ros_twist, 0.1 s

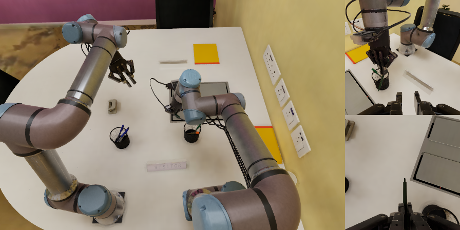R 393 -50 219, 14 20 -97, 32 -94 -14, 7. L 466 144 363, -53 -53 -66, -70 71 0, 21. Camera -154 -45 1080, 53 1 -85, -2 -100 -2

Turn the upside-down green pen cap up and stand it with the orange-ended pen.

right_twist: {linear: {x: -0.103, y: -0.120, z: 0.010}, angular: {x: -0.29, y: 0.69, z: -0.26}}
right_gripper: {position: 0.000}
left_twist: {linear: {x: 0.000, y: 0.000, z: 0.000}, angular: {x: 0.00, y: 0.00, z: 0.00}}
left_gripper: {position: 0.021}
